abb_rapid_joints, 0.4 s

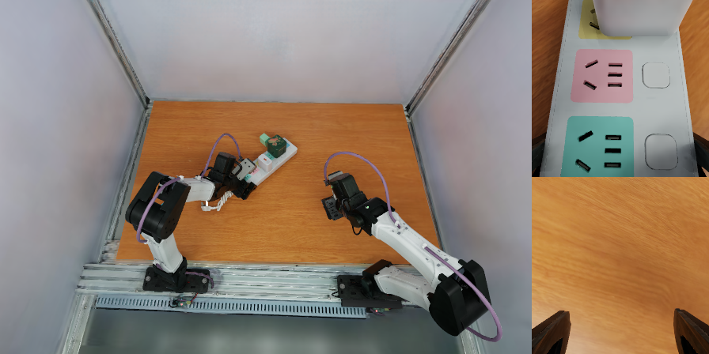R joints 32 63 40 -36 16 2, 254 -200 121, 56 3 -83, 37 -91 21, 64. L joints -23 103 44 9 14 15, 359 108 26, 47 -46 -75, -69 -73 1, 78. Camera -137 24 999, 47 1 -88, 4 -100 1
T_ROB_R: MoveAbsJ [32.3,63.1,39.9,-35.9,16.3,2.2], vmax, fine, tool0;
T_ROB_R: g_MoveTo 63.9;
T_ROB_L: MoveAbsJ [-23.0,103.1,43.7,9.1,13.6,15.2], vmax, fine, tool0;
T_ROB_L: g_MoveTo 77.7;

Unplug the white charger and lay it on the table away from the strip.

T_ROB_R: MoveAbsJ [48.7,76.4,38.7,-11.4,40.4,23.7], vmax, fine, tool0;
T_ROB_R: g_MoveTo 61.0;
T_ROB_L: MoveAbsJ [-18.0,111.7,62.3,-4.8,35.2,40.1], vmax, fine, tool0;
T_ROB_L: g_MoveTo 61.4;
